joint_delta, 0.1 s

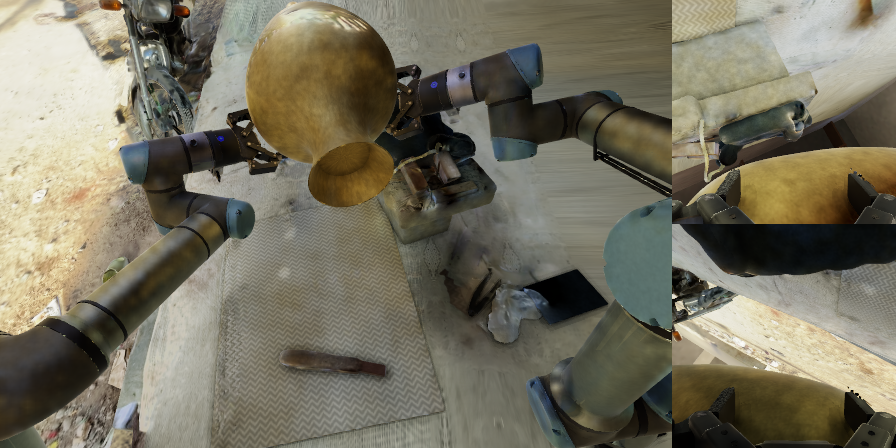R joints 83 -81 103 -159 -34 -70, 642 -192 421, 50 78 -38, -82 27 -50, 88. L joints 57 -63 84 -177 -126 43, 660 25 412, 32 -89 -33, 88 16 44, 87. Camera -9 -1 925, 60 -4 -80, -25 -96 -14

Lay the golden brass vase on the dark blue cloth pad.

R498498496504505491499 L497501494500499500499
